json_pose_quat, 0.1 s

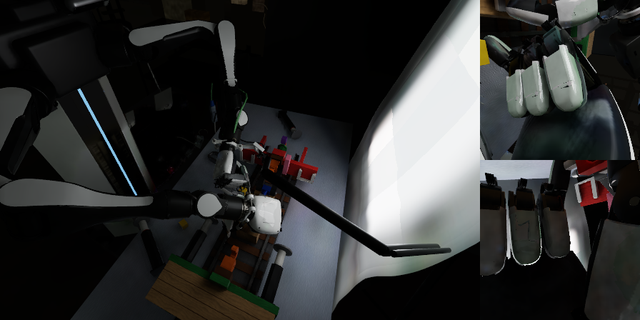R 498 20 73, -33 76 -56, -94 -29 16, 42, tips 39 101 69, 40 34 75, 23 74 8, 39 72 -5, 53 72 -17. L 427 67 74, 24 -6 -97, 4 -100 7, 18, tips 29 -95 71, 31 -50 72, 20 -74 9, 32 -73 -5, 47 -73 -20. Camera 619 -317 679, -32 60 -73, 88 47 0
{"right": {"position": [0.498, 0.020, 0.073], "rotation": [0.219, -0.687, 0.556, 0.414], "gripper": 0.042, "thumb": [0.039, 0.101, 0.069], "index": [0.040, 0.034, 0.075], "middle": [0.023, 0.074, 0.008], "ring": [0.039, 0.072, -0.005], "little": [0.053, 0.072, -0.017]}, "left": {"position": [0.427, 0.067, 0.074], "rotation": [0.031, 0.992, 0.024, 0.121], "gripper": 0.018, "thumb": [0.029, -0.095, 0.071], "index": [0.031, -0.050, 0.072], "middle": [0.020, -0.074, 0.009], "ring": [0.032, -0.073, -0.005], "little": [0.047, -0.073, -0.020]}}

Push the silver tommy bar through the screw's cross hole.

{"right": {"rotation": [0.218, -0.687, 0.555, 0.414], "gripper": 0.000}, "left": {"position": [0.430, 0.067, 0.074], "rotation": [0.041, 0.991, 0.028, 0.127], "gripper": 0.000}}
